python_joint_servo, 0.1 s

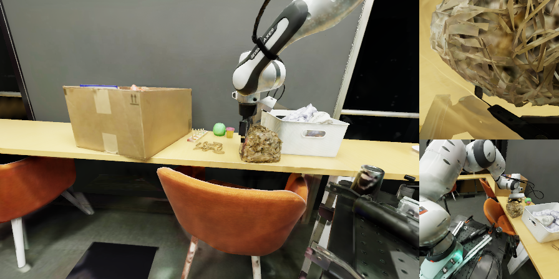R joints -1 51 -18 -84 7 138 -34, 699 -220 72, 2 -16 -99, -28 95 -16, 89. Camera 348 417 292, 63 -71 -31, -74 -68 5
arm.servo_j([-0.012, 0.896, -0.320, -1.471, 0.128, 2.402, -0.596])
arm.gripper.move(0.089)

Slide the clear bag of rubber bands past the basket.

arm.servo_j([0.012, 0.782, -0.311, -1.666, 0.038, 2.461, -0.803])
